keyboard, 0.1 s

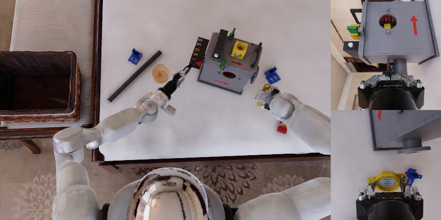R 474 1224 463, 13 88 46, 39 -47 79, 64. L 130 1148 580, 66 0 75, 1 100 0, 4. Camera 1278, 1 95 31, 100 -1 0

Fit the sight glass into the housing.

R> a8 r2 s2 i2 e3 j2 x41 L> x4
